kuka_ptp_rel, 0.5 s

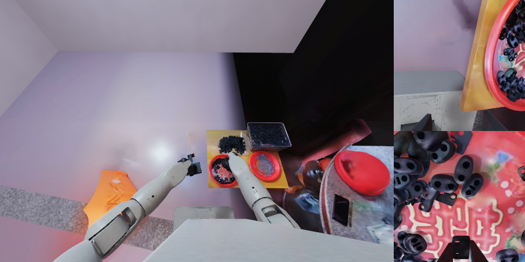R joints -6 -4 15 52 -77 -25 -52, 437 -166 61, 0 -1 -100, -73 -68 1, 12. L joints 9 24 -50 -70 91 36 -29, 397 52 122, 7 -37 -93, 17 -91 38, 38. Torso joints -169. Base. Camera 161 59 1106, 49 0 -87, 0 -100 0

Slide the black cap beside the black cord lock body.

R: PTP_REL {A1 5.40, A2 -12.56, A3 5.84, A4 8.58, A5 3.48, A6 -14.88, A7 9.87}
R: GRIP(8.7)
L: GRIP(38.5)
